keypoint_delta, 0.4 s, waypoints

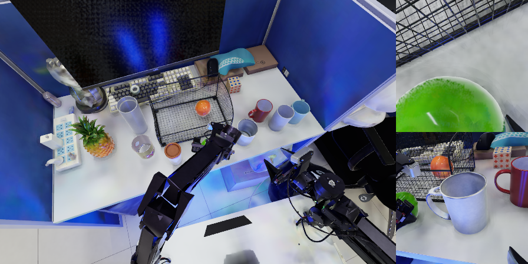R 283 646 233, -56 22 80, 83 18 53, 88. L 50 738 304, -14 89 44, 97 22 -12, 87. Camera 773, 0 89 46, 100 0 0

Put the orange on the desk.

R500500500 L506428482503500500494498500
